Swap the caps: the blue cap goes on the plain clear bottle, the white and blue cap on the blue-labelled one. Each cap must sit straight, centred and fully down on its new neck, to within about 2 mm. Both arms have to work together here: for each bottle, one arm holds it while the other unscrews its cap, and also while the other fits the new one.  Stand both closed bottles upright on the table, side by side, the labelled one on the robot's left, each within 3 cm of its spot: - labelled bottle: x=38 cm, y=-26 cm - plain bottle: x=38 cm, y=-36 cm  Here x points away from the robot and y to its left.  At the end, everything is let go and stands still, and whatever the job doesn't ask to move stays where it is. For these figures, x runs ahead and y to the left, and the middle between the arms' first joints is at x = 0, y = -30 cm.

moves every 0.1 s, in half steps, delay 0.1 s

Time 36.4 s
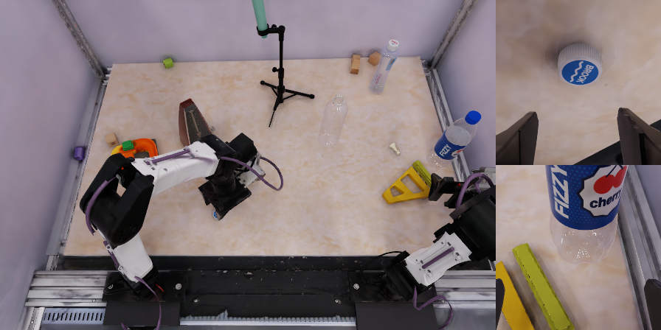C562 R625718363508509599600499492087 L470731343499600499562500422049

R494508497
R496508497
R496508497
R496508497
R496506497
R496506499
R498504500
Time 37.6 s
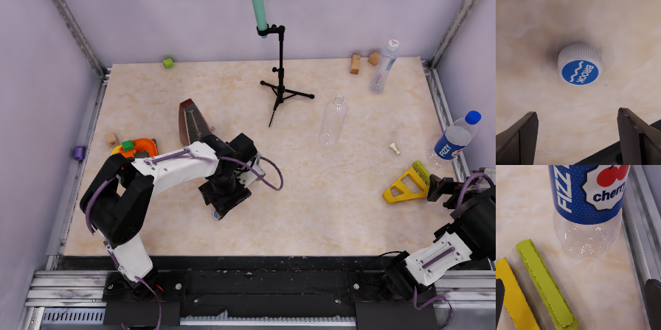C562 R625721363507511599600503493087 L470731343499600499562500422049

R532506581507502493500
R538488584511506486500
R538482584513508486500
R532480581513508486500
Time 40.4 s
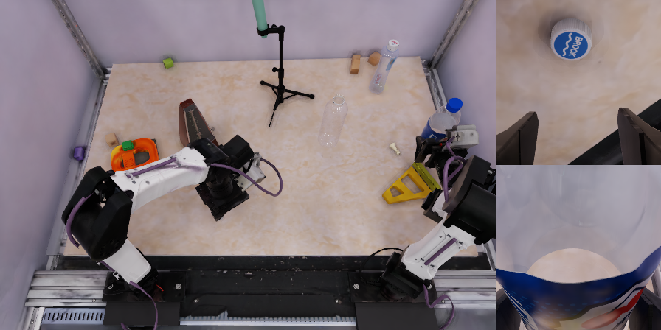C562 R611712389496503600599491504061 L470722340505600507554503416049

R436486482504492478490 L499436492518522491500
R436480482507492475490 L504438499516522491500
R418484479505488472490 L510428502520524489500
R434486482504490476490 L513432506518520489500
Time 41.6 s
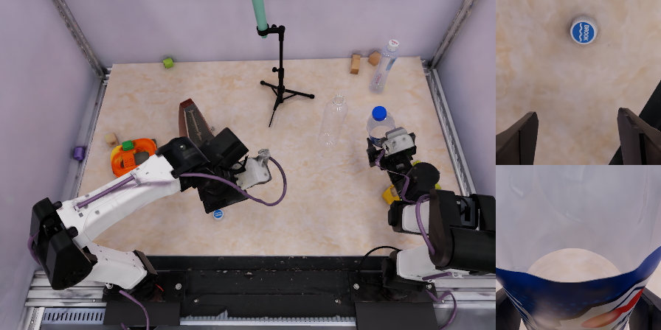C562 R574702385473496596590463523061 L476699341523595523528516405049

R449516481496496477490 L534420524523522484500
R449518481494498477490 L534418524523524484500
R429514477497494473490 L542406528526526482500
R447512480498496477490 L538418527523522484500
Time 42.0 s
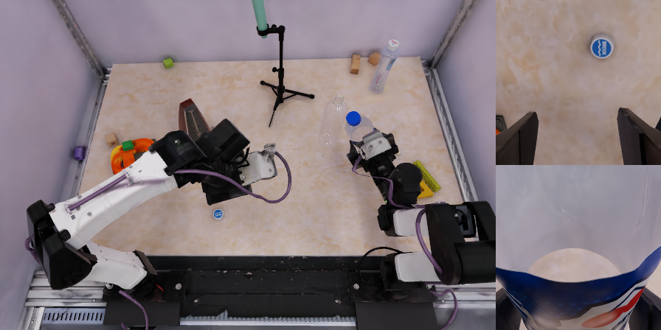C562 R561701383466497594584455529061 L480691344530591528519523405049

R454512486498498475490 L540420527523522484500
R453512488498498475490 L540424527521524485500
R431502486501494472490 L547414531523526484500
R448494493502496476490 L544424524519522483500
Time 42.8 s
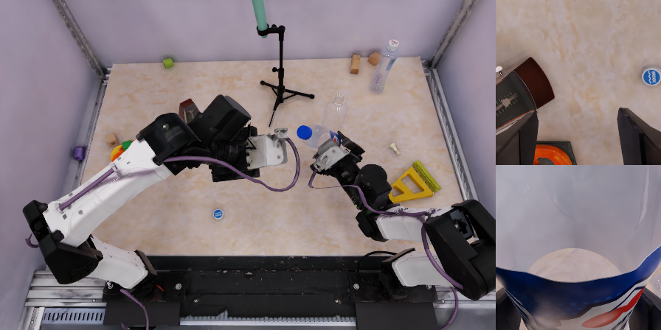C562 R541700380456501590572441536061 L489675351543583535506537407049

R456498498504496476490 L549428521520526481500
R464506500502498478490 L549434521517524483500
R458506498502496478490 L554432526518524481500
R462502497502496480490 L552436526518522481500
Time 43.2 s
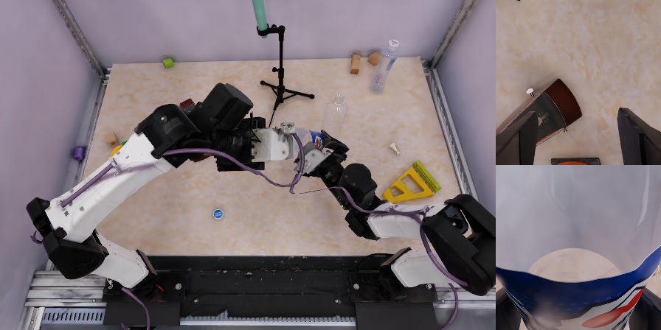C562 R530699378451503587564434538061 L495668354550579536497543410049

R484502501501500484490 L543454520515516482500
R498504502500502488490 L542466518513512484500
R506508503500502490490 L539472519511508484500
R504508503499502492490 L537478521509506485500
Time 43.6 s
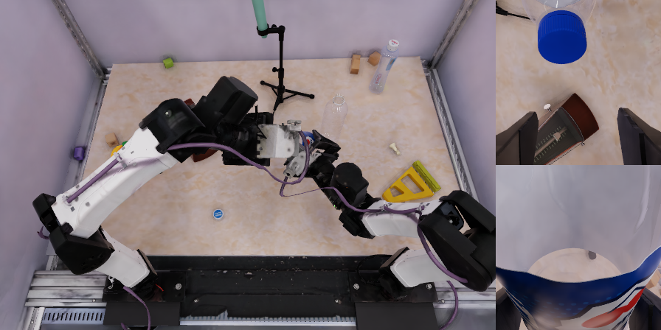C562 R527698378451504587562431538061 L498666356553577535493545411049

R504506501499500494490 L537480519509506485500
R504506501499500494490 L536482517509506485500
R502504500 L536482517509506485500
L532484514506506487500
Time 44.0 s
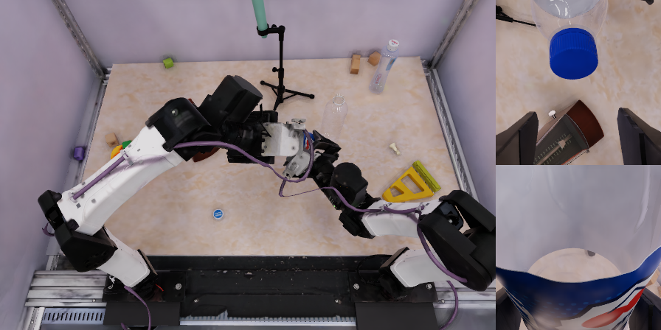C562 R527699378451505587560430538061 L500667357554576536493547412049

L528486511506506489500
L525486509506506489500
R500494502 L521482506506506489500
R500494502 L521480506506506489500
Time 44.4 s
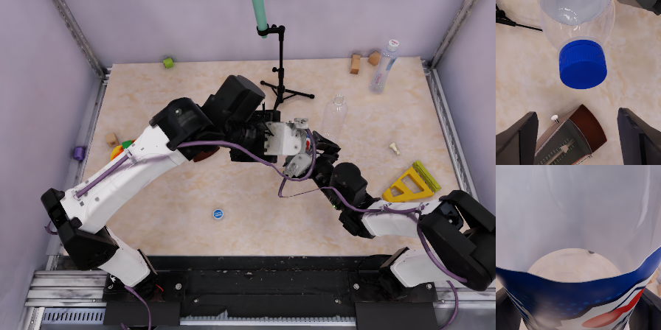C562 R528700378451506587559429538061 L501668358554576536493547412049

R500494502 L519478506506506489500
R500496500 L517480505504504489500
L514484502504502491500
L508488501503502494500
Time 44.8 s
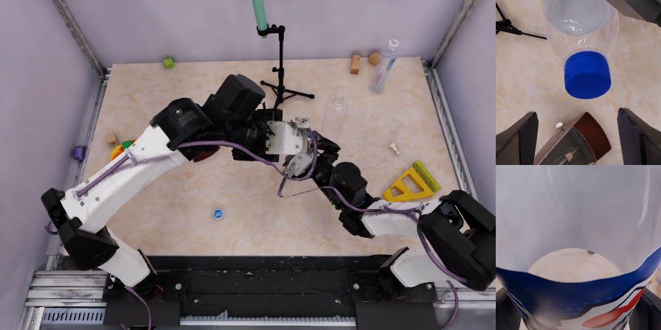C562 R527699378451506587559429538061 L503667359557574536493548413049

L502490500
L498494500
L496496499
L496496499
L496496499
L496496499
L496496499
L496496499
L496496499
L496496499
L496496499
L496510497500498500515
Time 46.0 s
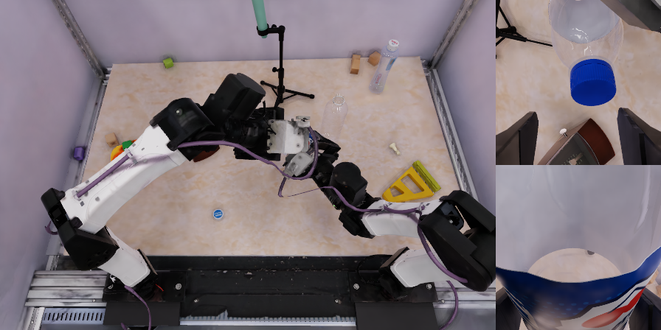C562 R527699378451506587559429538061 L504666359559572536493549413049

L495522495500498500515
L494524497500498500511
L500530500
L509528506
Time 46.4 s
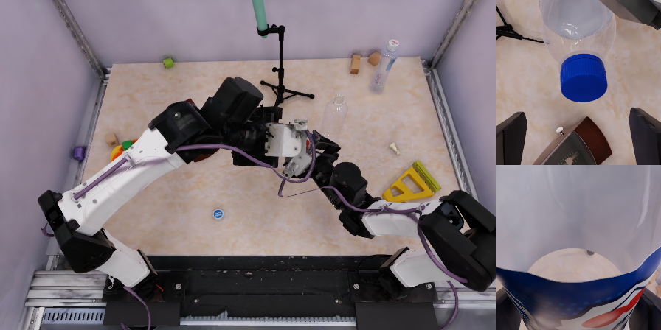C562 R527699378451506587559429538061 L503667358559573536493549413063

L513528508
L515526509
L516522511
L518522511
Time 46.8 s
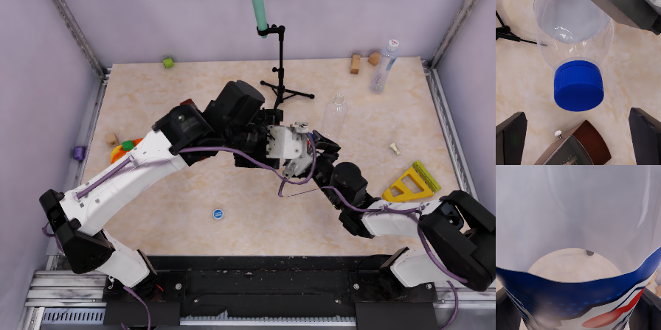C562 R527699378451505587559429538061 L504670359559572536493549413063

L515526509
L515532509
L517536509
L515534509
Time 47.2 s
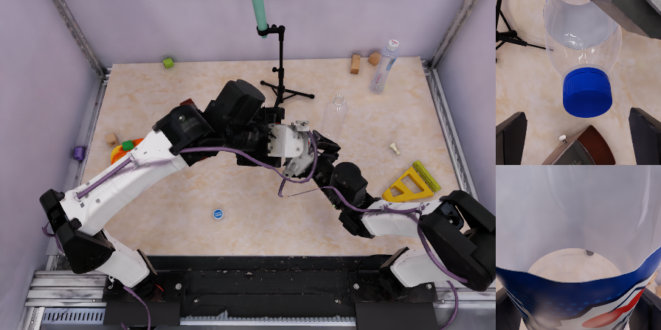C562 R527699378451505587559429538061 L505669360560571537494551414063

L515534507
L511534506495498503500
L511534506495498503500
L509534504495498505500
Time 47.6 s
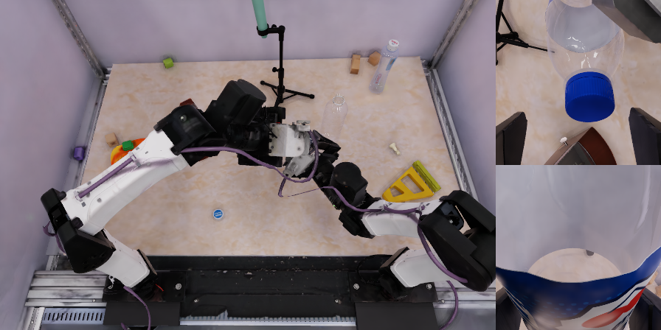C562 R527699378451505587559429538061 L506669360561570537494551414063

L509534504495498505500
L508530503495498505500
L506522503
L502508502
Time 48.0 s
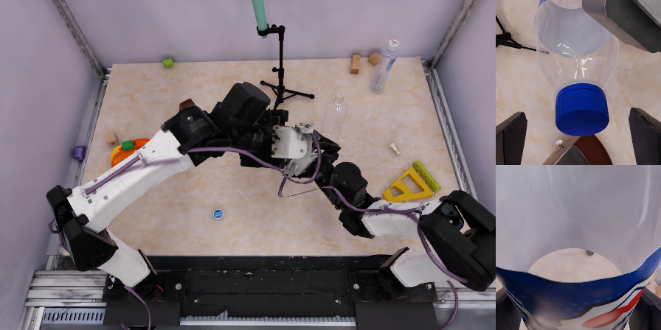C562 R527699378451505587559429538061 L506673360559572536493549413063

hold
L498496500
L498496500
L498496500
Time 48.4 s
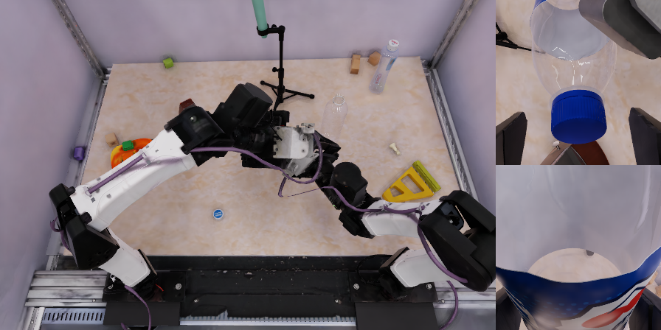C562 R527699378451505587559429538061 L507674360559573536493548413063

L498496500
L498496500
L498496500
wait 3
L498496500500502498460
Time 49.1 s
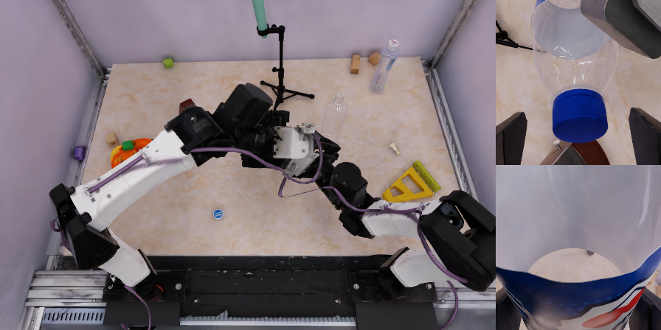C562 R527699378451505587559429538061 L507674361558573536494549413063

L498496500500502498460
L498496500500502498460
L498498498500502498470
L498498500500502500471
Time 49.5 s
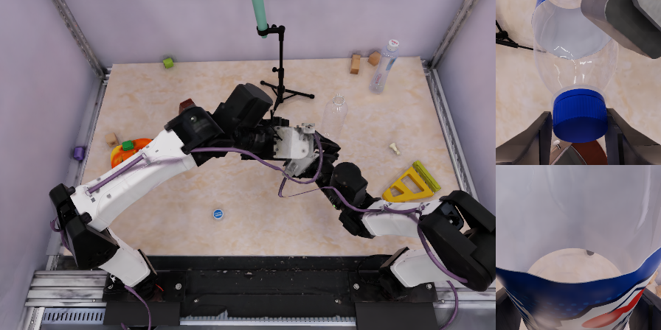C562 R527699378451505587559429538061 L507674361558573536494549413031

L498498498500502500471
L498496498487484492490
L500496498473468483490
L500496498460454474490
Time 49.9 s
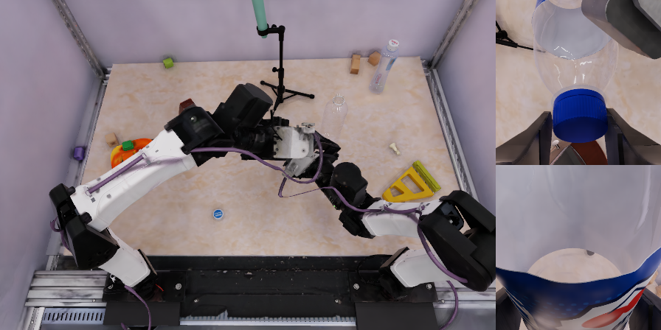C562 R527699378450506587559429539061 L507674360558573536498546411031

L500494500453446469490
L502494502447440466490
L502496502445438468490
R504502503 L501496504443436467490
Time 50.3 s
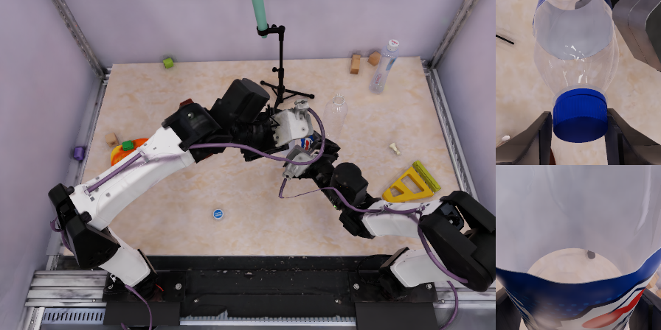C562 R527699378449505586559429539061 L507673360560571536525526407031

L501498504443436467490
L501498504443436467490
L499498504445436468490
L499498504445436470490
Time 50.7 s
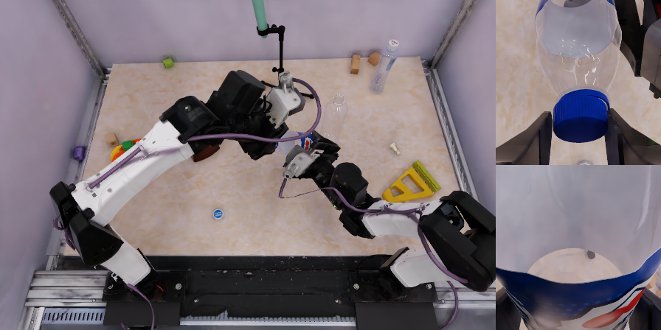C562 R527699378449505586559429539061 L507673360560571536553498415031

L499498504443436469490
L499498506443436469490
L497498506443434469490
L497500506443434469490
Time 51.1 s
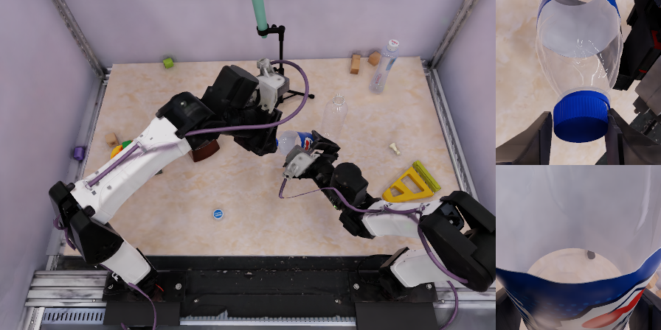C562 R527699378450505586559429538061 L506673360560571536572471437031

L497502506443436469490
L494496501458452476490
R496500499 L491494496472470485490
R494496499 L486482489485484491490
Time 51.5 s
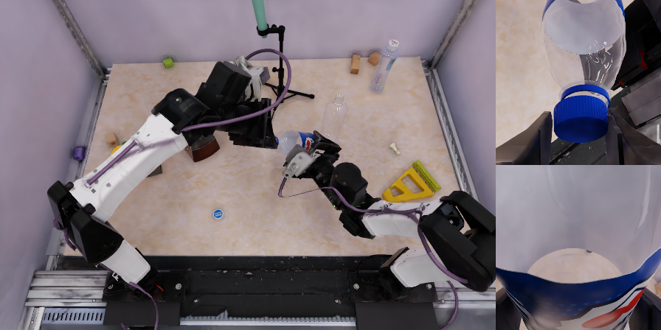C562 R528699378452506587559429538061 L506673361559572536580452464031

R492496499 L478474486491490494490
R492496499 L473466483494494497490
R494494499 L469464482496496499490
R494494501 L475470489
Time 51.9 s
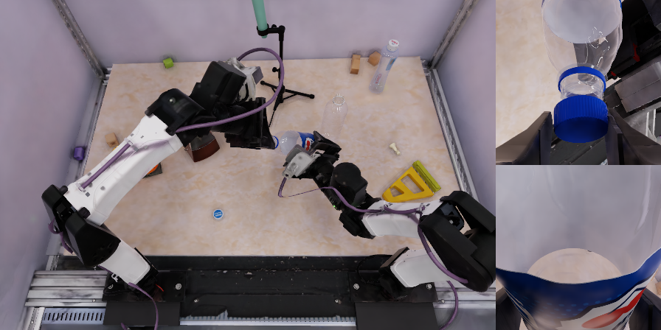C562 R528700378452506587559429538061 L503670358559572535580450468031

R496494501 L483474495
R496494499 L488480500
R496494499 L491484503
R496494501 L493482503
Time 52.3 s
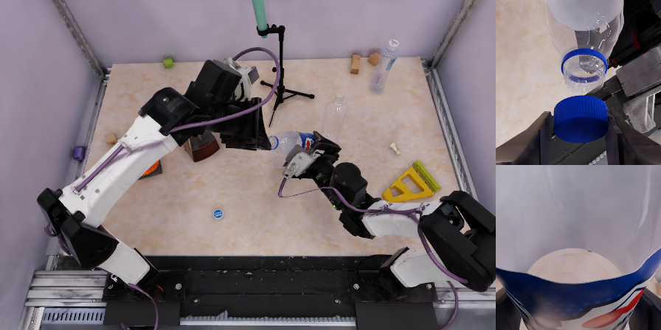C562 R528700378451506587559429538061 L502669357559573535581450468031

R498494502 L493480505
R498494502 L495482505
L495490503
hold
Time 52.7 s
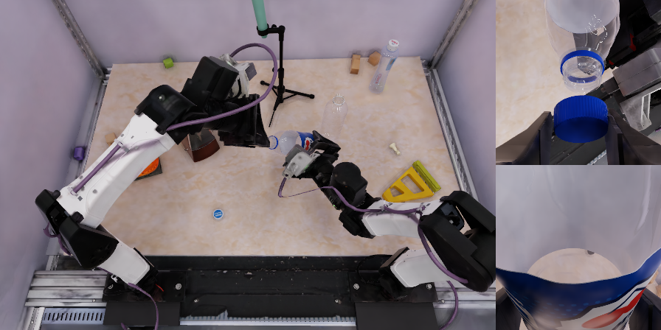C562 R527699378451506587559429538061 L501667358559572536580450469031

hold
hold
hold
hold
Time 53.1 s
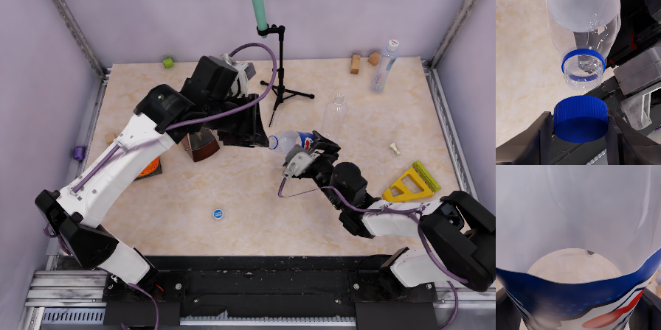C562 R527699378451506587559429538061 L501667358559572536581450469031

L481496491498496502490
L463492481493494503490
L447518476488486508490
L440544475481480513490
L445566478479480516490
L444592482474476522490
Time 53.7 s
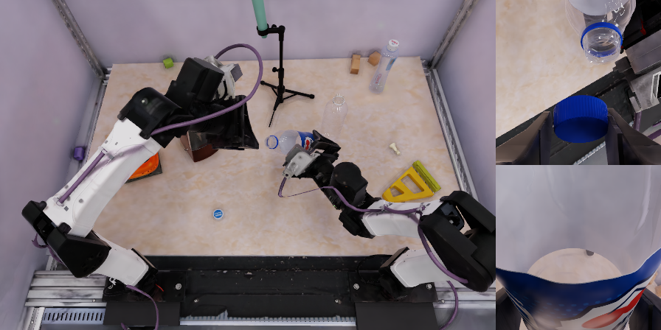C562 R527699378451505587559429538061 L494666355557574536582449475031

L442602485473474524490
L444594486476474522490
L440588485476472522490
L439586487478472522490
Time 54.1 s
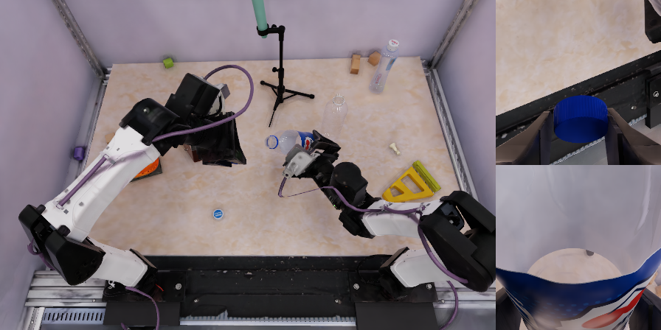C562 R527699378451505587559429538061 L486679352546583532588454491031

L441584487478474522490
L438592483475474524490
L436592482475474524490
L438588481477474524490
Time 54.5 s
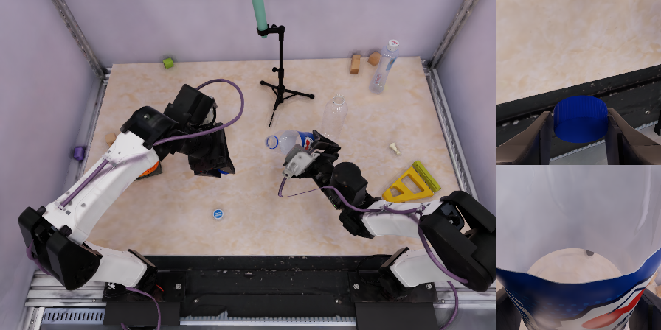C562 R527699378451505587559429538061 L479689350536589527592461506031

L436588480477474524490
L435590478477474524490
L437586478478476522490
L435588480477474524490
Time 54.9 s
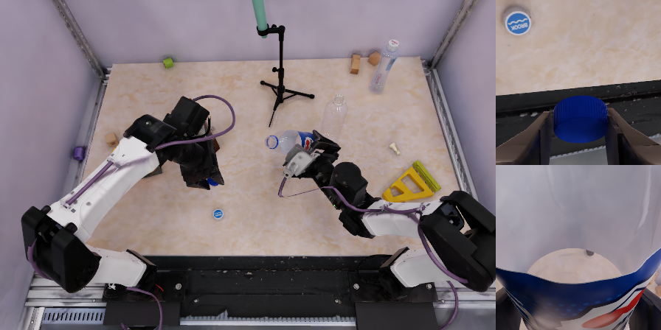C562 R527699378451505587559429538061 L470700347525595521593470521031

L436586480477474524490
L440584481478476522490
L438588481477476524490
L436592480475476526490
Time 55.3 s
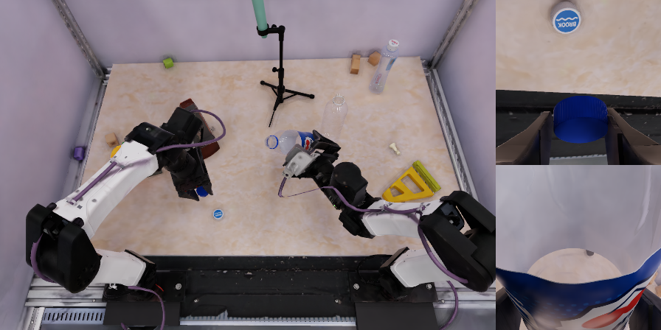C562 R527699378451505587559429538061 L463709345517598514592479534031

L439592479475478526490
L439600477475478526490
L441604477475480524490
L451592479480482521490
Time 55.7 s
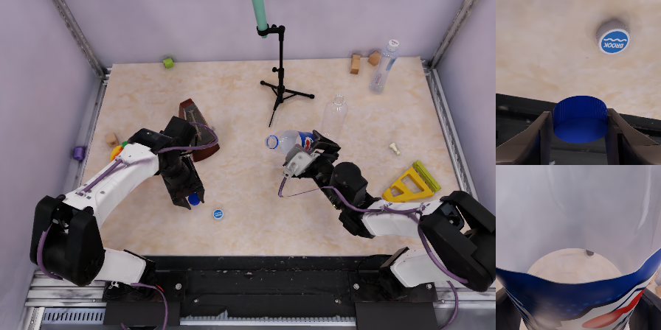C562 R527699378451505587559429538061 L456720343508599506589490545031

L460594483483488517490
L470596484487492516490
L476594486492496513490
L480590486492496513490
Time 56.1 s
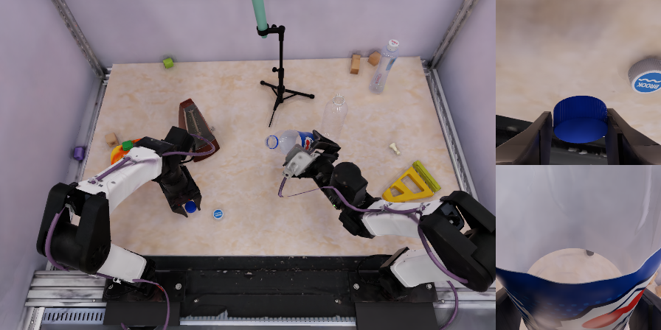C562 R527699378451505587559429538061 L453730342505600501587495549031

L482574489494498511490
L483562491496498509490
L482548487494498511490
L481536482494498511490
